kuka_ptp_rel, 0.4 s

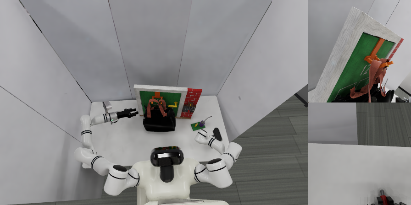R joints 22 92 -134 -82 -157 -88 -47, 256 -422 17, 4 -50 -87, -100 -8 0, 11. L joints -31 -78 96 46 48 82 -117, 438 173 324, 32 -90 -30, -78 -43 45, 36. Camera -85 50 1371, 49 -1 -87, -6 -100 -2

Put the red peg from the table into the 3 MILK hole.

R: PTP_REL {A1 0.20, A2 -7.53, A3 3.17, A4 -16.86, A5 4.08, A6 -7.31, A7 -3.22}
R: GRIP(0.0)
